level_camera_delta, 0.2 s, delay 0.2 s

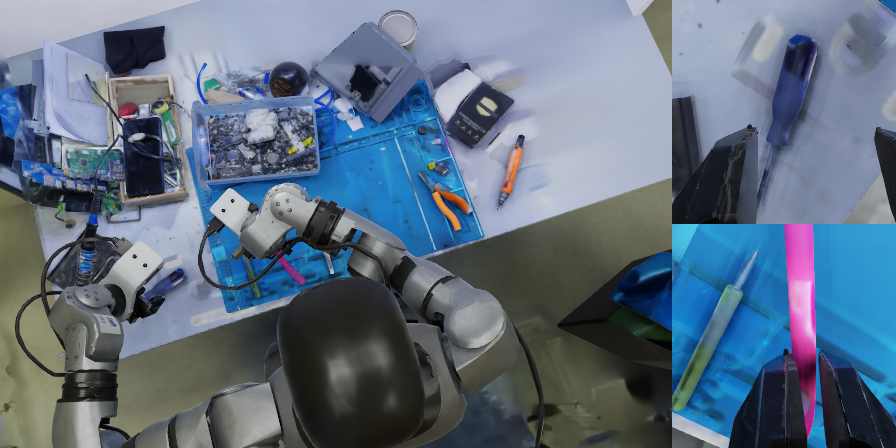R -113 993 179, -11 99 11, 65 -2 76, 9. L -285 952 96, 22 94 27, 78 -1 -63, 47. Camera 1045, 0 98 20, 100 0 0

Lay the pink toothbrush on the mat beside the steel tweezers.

R497498500500500501491 L500500500500500500499
